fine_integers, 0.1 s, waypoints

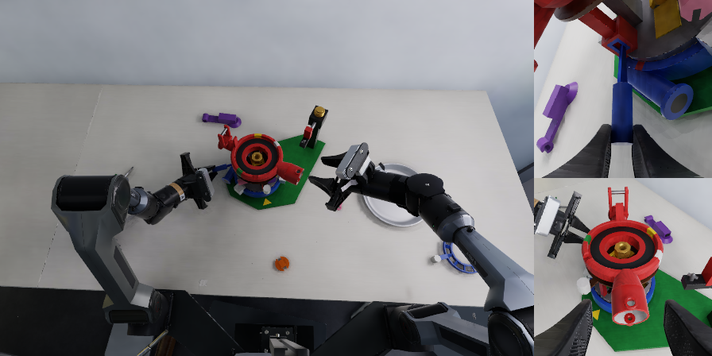R 304 -81 232, 43 76 -49, 87 -50 0, 51. L 374 205 58, 72 -49 -49, -66 -26 -71, 14. Camera -17 24 871, 42 2 -91, 5 -100 0
30392,-8070,23204,-20304,-11798,-11873,5098,37376,20525,5774,-18418,18000,-14779,1417

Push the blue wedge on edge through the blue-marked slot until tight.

30361,-8010,23136,-20218,-11942,-11932,5125,37813,20229,6082,-18237,18133,-14702,0
